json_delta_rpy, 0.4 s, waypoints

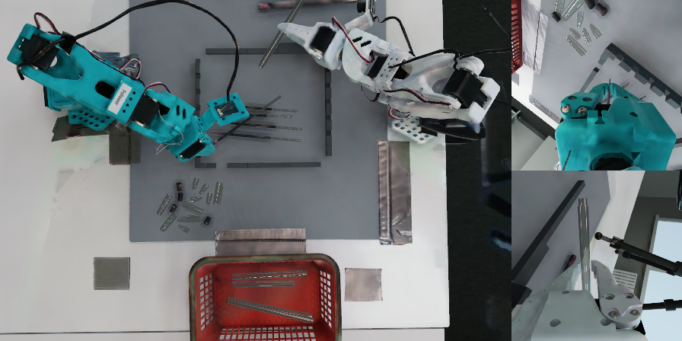R 100 -37 69, 43 82 -38, 17 34 92, 9. L -86 59 52, -23 -45 -86, 77 46 -44, 1. Camera -117 -19 865, 1 2 -100, 5 -100 -2

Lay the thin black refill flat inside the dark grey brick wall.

{"right": {"position": {"x": -0.1, "y": 0.1, "z": 0.0}, "rotation": {"roll": 0.0, "pitch": 0.0, "yaw": 0.1}, "grip": 0.00}, "left": {"position": {"x": 3.9, "y": -2.1, "z": -5.3}, "rotation": {"roll": 7.1, "pitch": -8.3, "yaw": -11.5}, "grip": 0.00}}
